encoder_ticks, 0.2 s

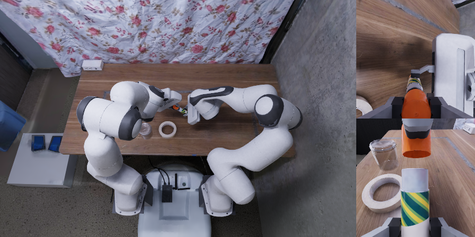R joints -58 42 68 -146 28 165 -70, 438 -64 106, 1 71 -71, 100 0 0, 26. L joints -26 9 5 -139 -78 137 89, 440 -1 168, 1 -71 -71, 0 -71 71, 25. Camera -198 -36 1257, 46 1 -89, 1 -100 -1
1383,2524,2820,386,2371,3930,1248,26,1749,2146,2105,462,1164,3609,3059,25

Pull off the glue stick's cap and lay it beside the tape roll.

1385,2524,2822,387,2371,3928,1250,15,1754,2131,2111,453,1186,3601,3045,15
